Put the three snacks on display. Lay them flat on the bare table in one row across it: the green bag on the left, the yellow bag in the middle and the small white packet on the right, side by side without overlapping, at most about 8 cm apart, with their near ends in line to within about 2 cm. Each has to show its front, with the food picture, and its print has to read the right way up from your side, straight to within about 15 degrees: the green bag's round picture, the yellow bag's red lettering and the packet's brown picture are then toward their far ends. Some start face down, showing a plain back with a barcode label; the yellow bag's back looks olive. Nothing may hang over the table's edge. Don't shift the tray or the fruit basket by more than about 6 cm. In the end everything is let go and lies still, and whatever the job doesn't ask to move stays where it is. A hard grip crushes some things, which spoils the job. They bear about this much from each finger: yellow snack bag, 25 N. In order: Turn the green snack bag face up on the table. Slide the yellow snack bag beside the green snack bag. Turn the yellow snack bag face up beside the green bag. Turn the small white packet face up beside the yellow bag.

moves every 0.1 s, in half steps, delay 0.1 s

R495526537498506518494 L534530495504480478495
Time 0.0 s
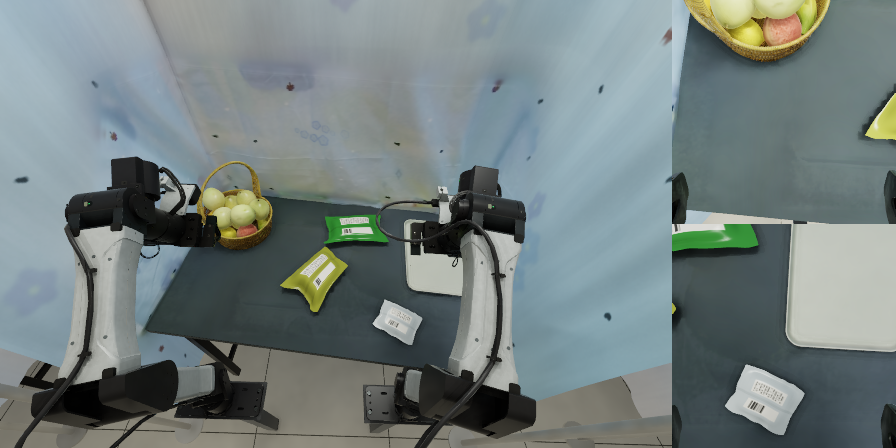C549 R554627342501590544600503492098 L417622351503586551600500495098

R491554575495512537494 L565560490506458455495
R486578610495516553491 L593576485512440435492
R484584624496520561494 L600556491523426427495
R480574626502522564490 L599546501529418421493
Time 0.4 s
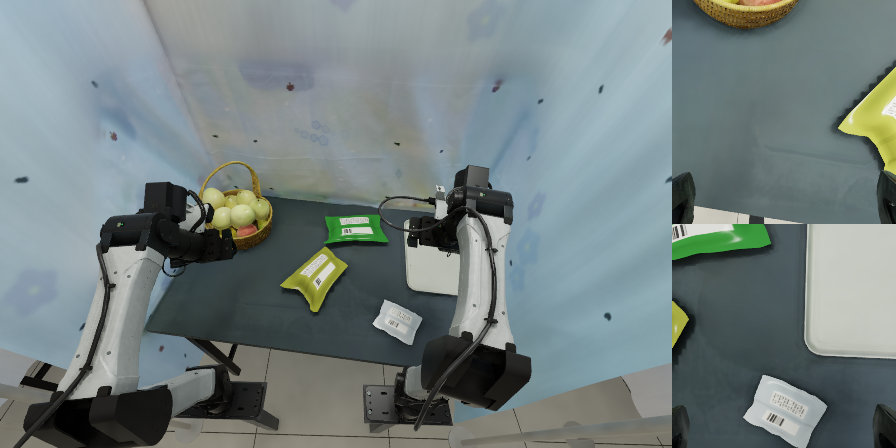C549 R553636352489592539598517487089 L427637346510588547598483512090

R478564627504522566493 L597544509528414419495
R476564627504522568490 L594546515526410417492
R476566629502522568494 L590544520526408415494
R476560631504524568491 L582542522526404413492
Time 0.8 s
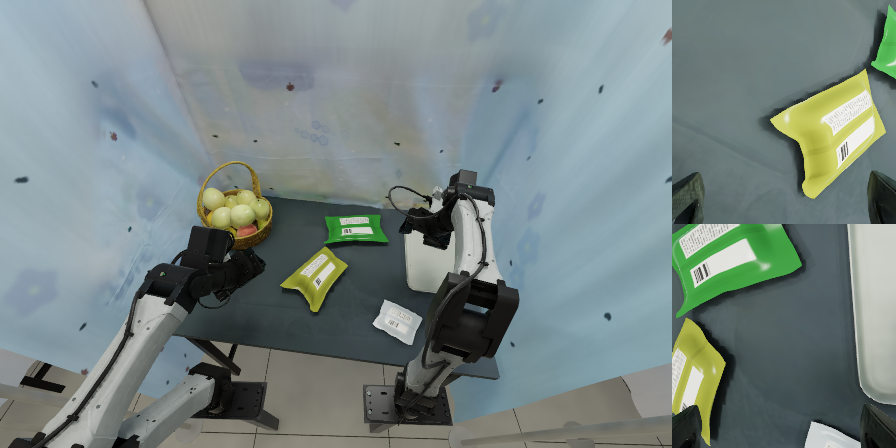C549 R551651370466587537586544475077 L444652342521580556578452540081

R478552633506524568493 L577538525528400413495
R480542630508524568490 L569534528531412421494
R482540626508524568493 L565532528533422429500
R480546610509510555494 L555532529537444442500
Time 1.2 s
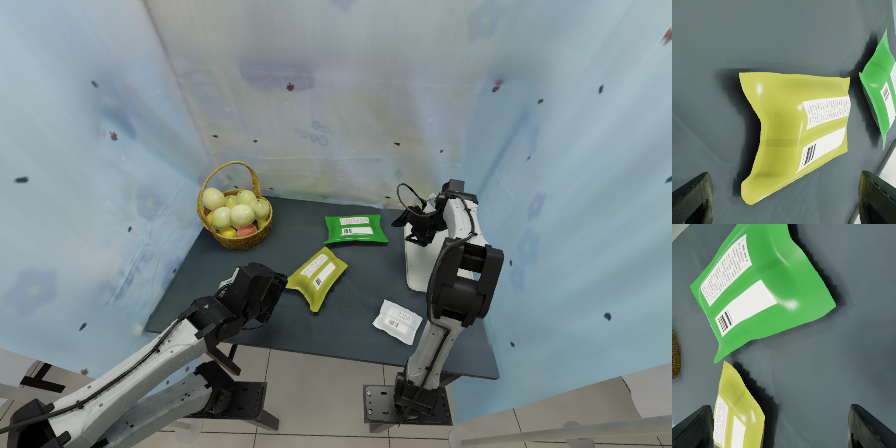C549 R548666387446575539565566463065 L459667339523570567542431559072

R479552596512498543500 L553536527538462456500
R479556578517486533500 L551540525539476466500
R476560565519480526500 L554536523541484470500
R480534542516484519500 L540502524536488473500
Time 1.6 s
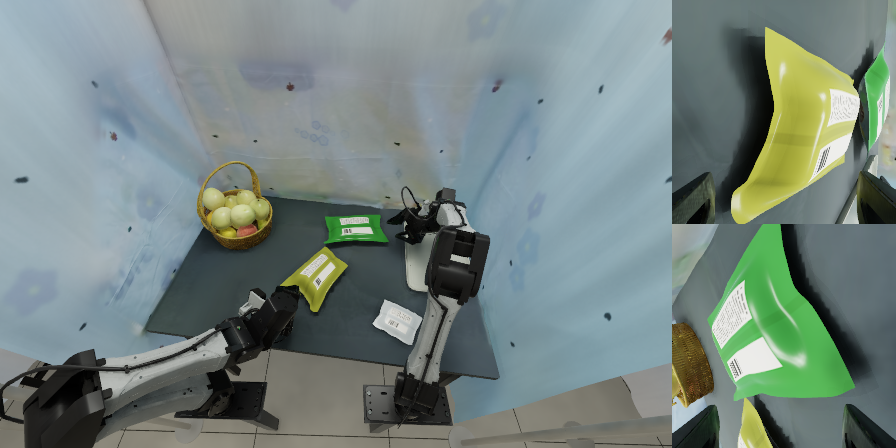C549 R546680400433563540551578463061 L467682338522561576526421556071

R482506526515488513500 L527466528530488473500
R485482515513492509500 L517440531526488473500
R487476515513492507500 L510456521518490482500
R487478511511494505500 L503470514513492491500
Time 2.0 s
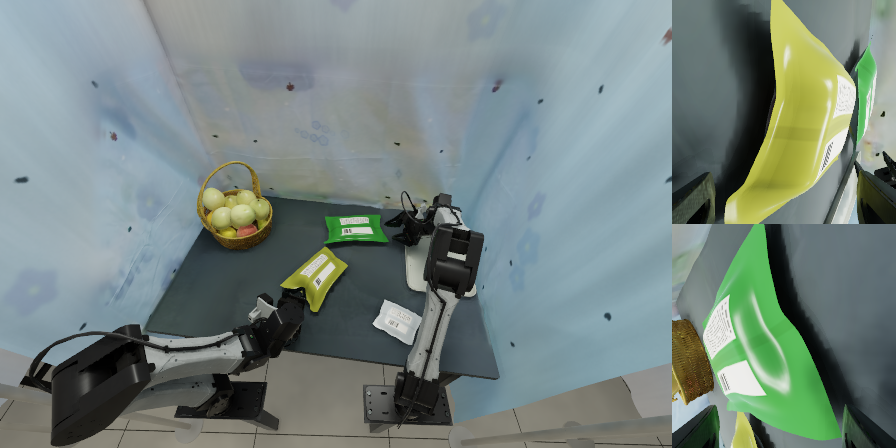C549 R546685403429559540548581466061 L471684340525552582518414548071

R487480511509494505500 L499478510509492493500
R489488507505496506500 L499484506506494497500
R490492505502496504500 L500490502
R496500500 L502494502
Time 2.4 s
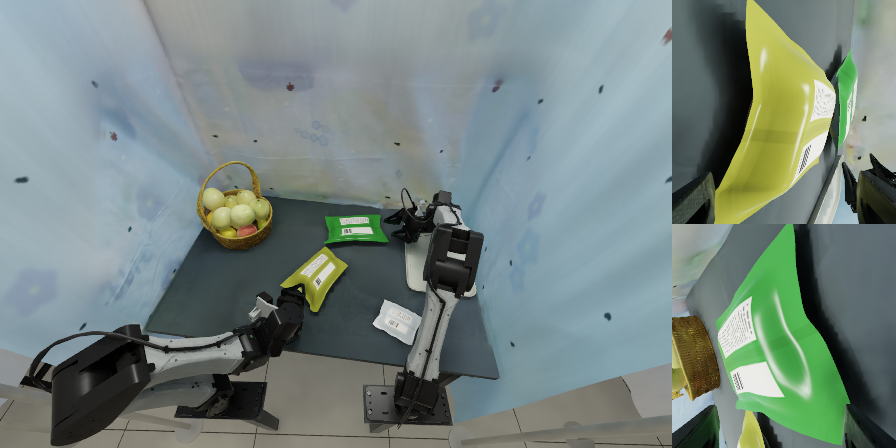C549 R544682404428556541548583471061 L471681341524547585514412545071

R498508496 L502494502
R499512494 L502496502
R499510492 L502496502
R499506494 L502496502
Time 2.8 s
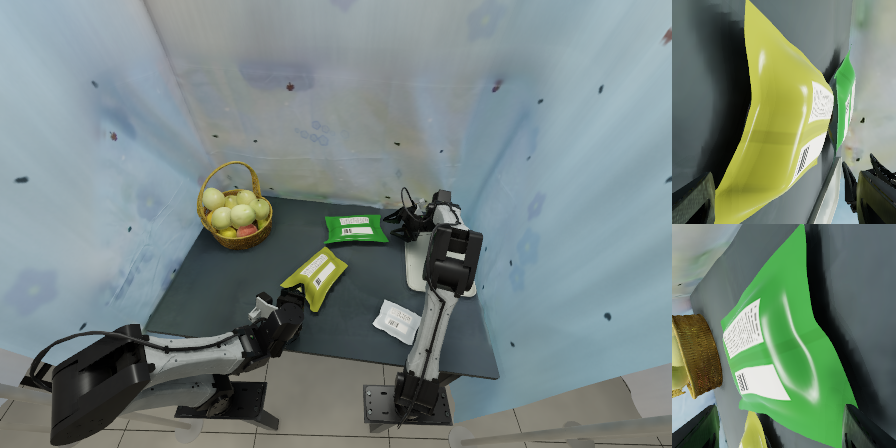C549 R544682405427555541547584473061 L471681341523547585514412545071

R500502496 L502496502
R500502496 L502496502
R500502496 L502496500
hold
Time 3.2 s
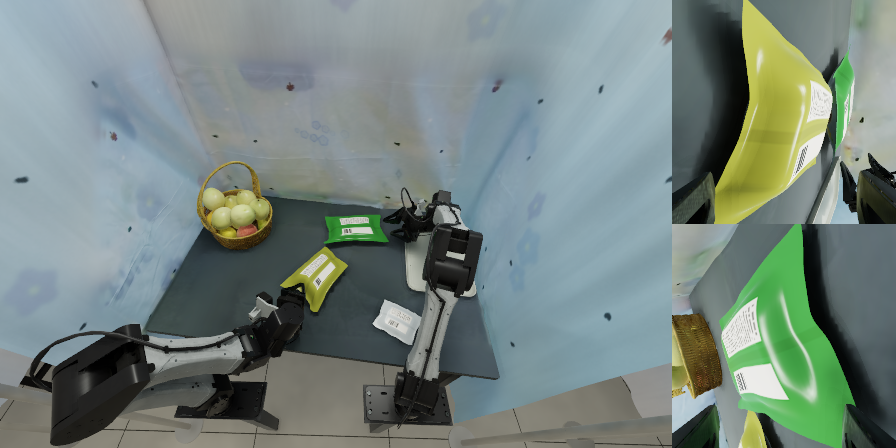C549 R544682405427555540547584472061 L471681341523547585514412545071

hold
hold
L500504498
L500504498
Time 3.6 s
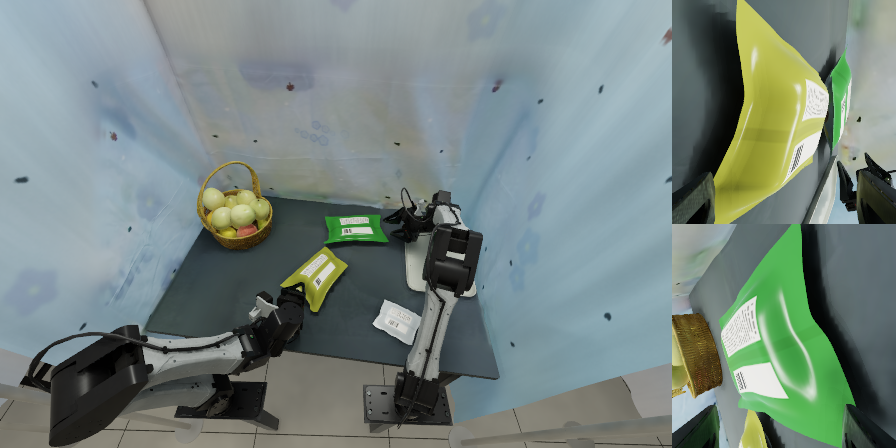C549 R544682405427555540547584472061 L471680341524546585513411544071

hold
hold
R498522498502500504500 L502520504502500498500
R494544499505500508500 L507538507506502497500
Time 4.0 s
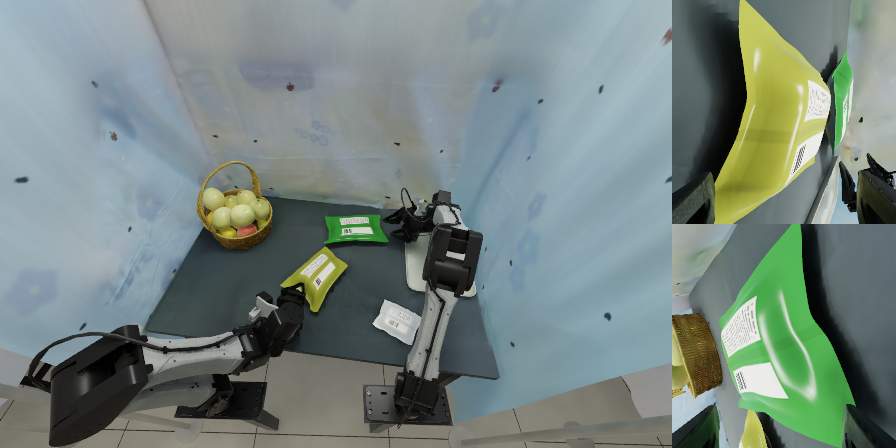C549 R544682404427555540547584472061 L471680341523547585514412545071

R490550499505500510500 L507548509506502497500
R490544505507502509500 L501548508508502497500
R484522518511502511500 L505520514510502495500
R474508525513502513500 L508504517511502493500
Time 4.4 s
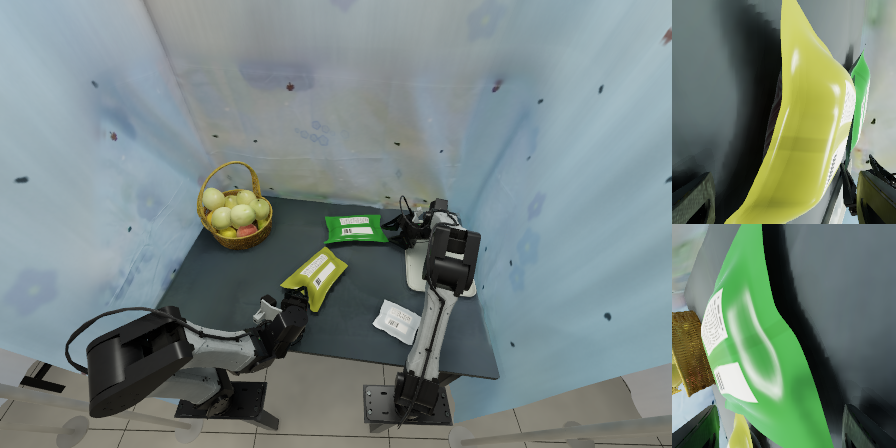C549 R543689403425553539544585470061 L472688342523547585514412545071

R461500534518500518500 L507496529514502495500
R451500537518500524500 L506498540516502497500
R449500537519500526500 L508500545518504496500
R449496539519500528500 L519492548520506494500
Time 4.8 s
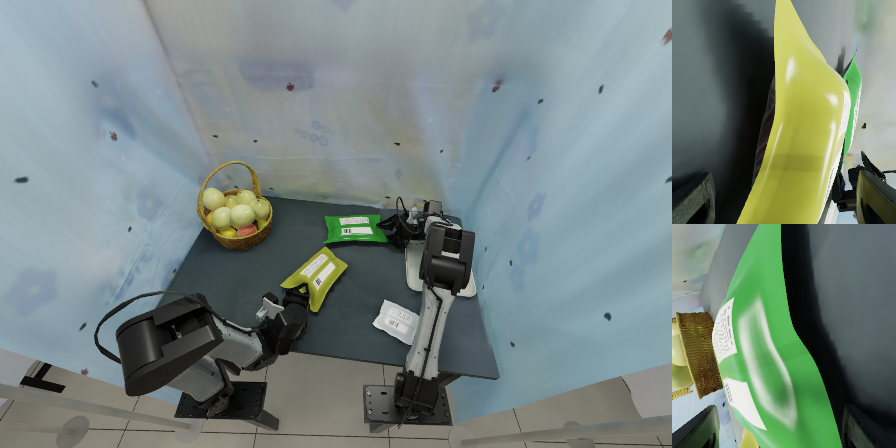C549 R537690406422545542538589475061 L473689347522542588512409540071

R465496531516500521492 L523490550520508494500
R480502522513500515492 L525490548520510496500
R493504513509502509484 L519492532516510497500
R499506508509502505484 L514492517512510497500
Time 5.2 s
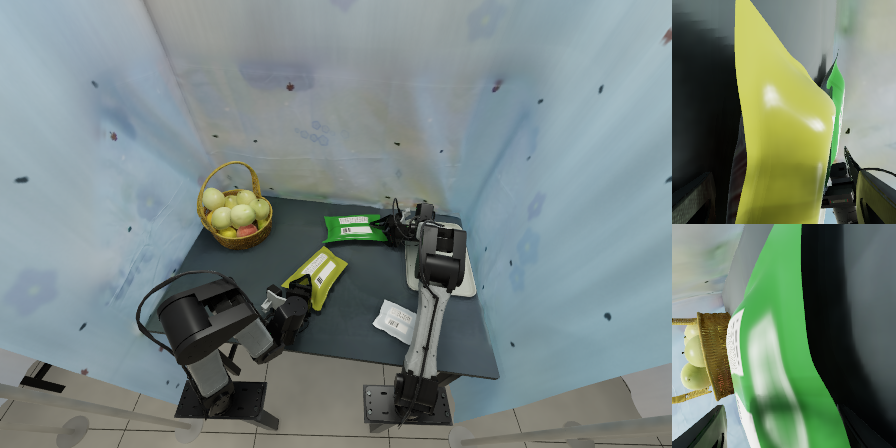C549 R532691409418537544530593478051 L475688354523534591509406533071

R499504506508500503484 L509492505508508499500
R499502506506500503484 L506494503506506499500
R498502504506498503484 L504498502504506502500
R498500504506500501484 L502500502502506502500
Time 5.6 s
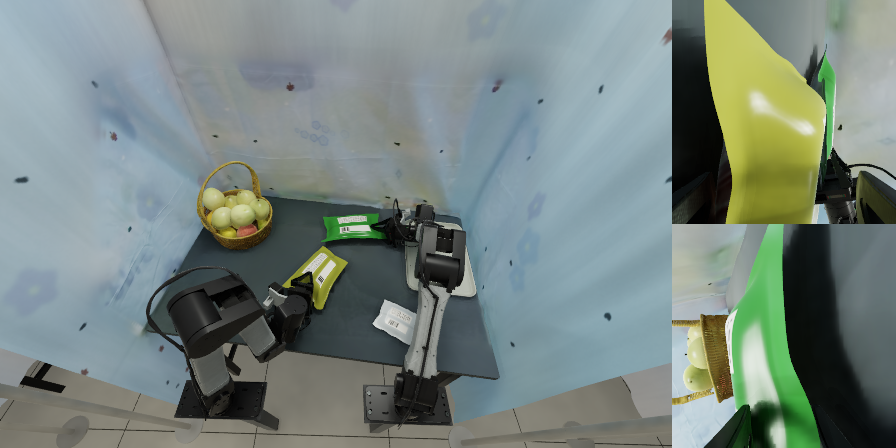C549 R532691410418535545528594479027 L476687355524532592509405530071

R500508504504502500485
R504516504500504496487
R506522503497506494489
R506526501497506492490 L500504496
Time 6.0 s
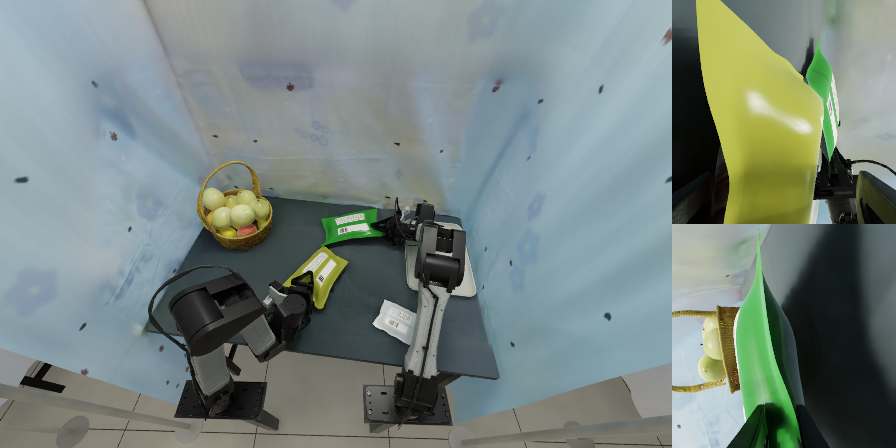C549 R531688410415529544524596484015 L476687356526531592509405529071

R508528501495506492490 L498504496
R508528501495506490495 L498504496
R508526501495506492495 L498506496
R508526501495506492495 L496506496
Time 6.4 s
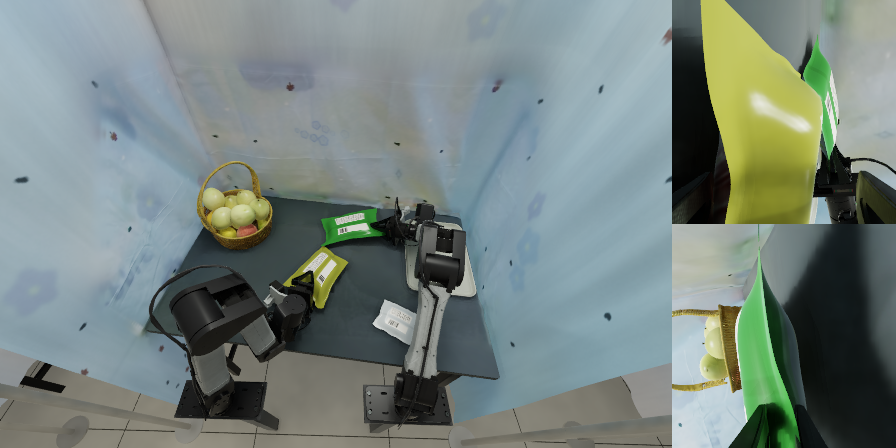C549 R531688410415528544524596485014 L477687356527530592509405529071

R508526501495506492490 L496506496
R508526501493506493490 L498504496
R506526501493506493490 L498504498
R506526501493506493490
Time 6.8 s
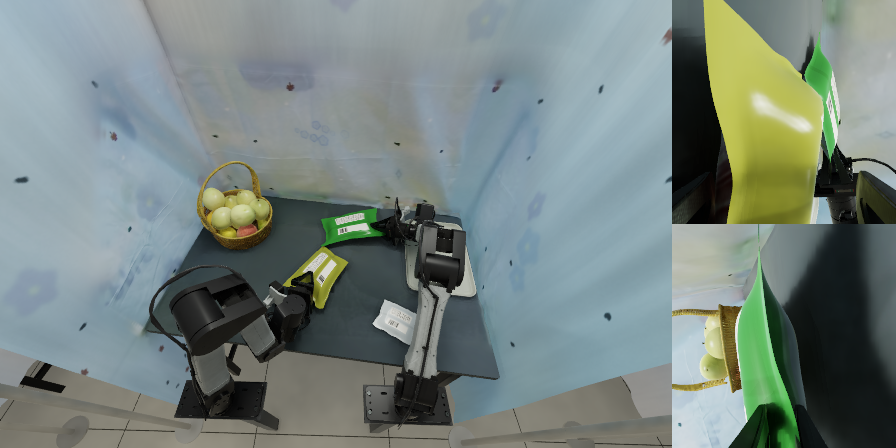C549 R531688410415528544524596485014 L476687356527531591510405529071

R508526501493506493490
R508526501493506493490
R508526501493506493490
R506526501493506493490
R508526501493506493490
R508526501493506493490
R508526501493506493490
R508526501493506493490
R506526501493506493490 L500502500502500500495
R506526501493506493490 L500504502502500498495
R508526501493506493490 L500502502504500498492
R508526501493506493490 L502494504508500495492
R508526501493506493490 L503490506508500495492
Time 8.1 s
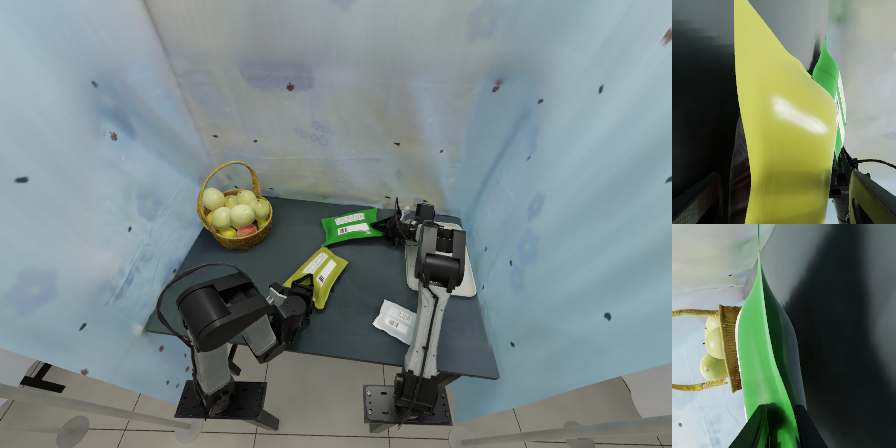C549 R531688410415528544524596485014 L476689355526532591511405530062

R508526501493506493490 L503488506508500495492
R508526501493506493490 L503486506508500495492
R508526501493506493490 L503488506508500497492
R506526501493506493490 L503488506508500497492
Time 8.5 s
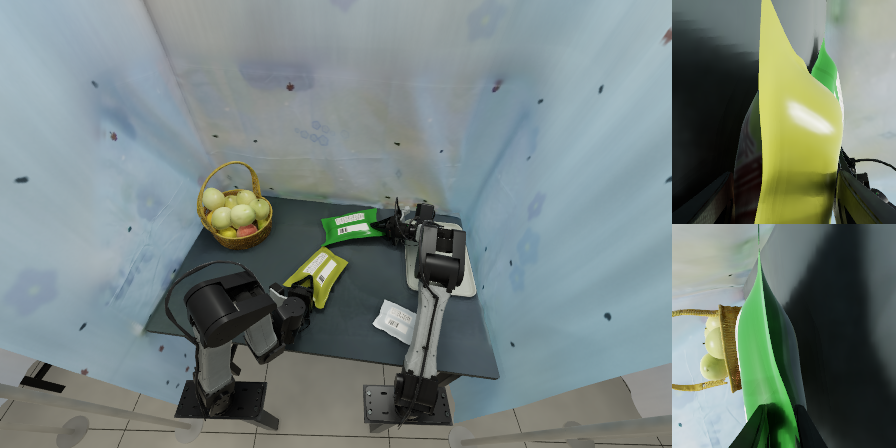C549 R531688410415528544524596485014 L476689356527530592509405528050

R506526501493506493490 L501490506506500497492
R508526501493506493490 L500492504506498499492
R508526501493506493490 L500494504504498500492
R506526501493506493490 L500494504504498498492
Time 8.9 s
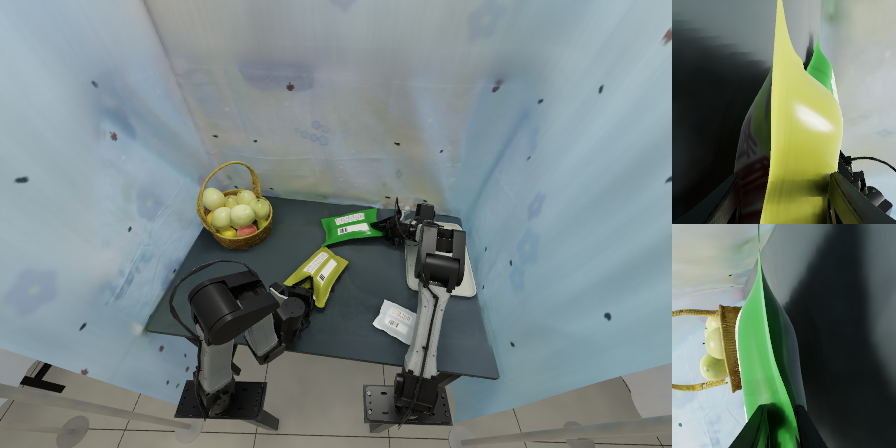C549 R531688410415528544524596485014 L477689356527528592509404526041

R508526501493506493490 L500492504502498498492
R506526501493506493490 L500492502502498498492
R506526501493506491490 L500492502502498498492
R508526501493506491490 L500492502502498498495
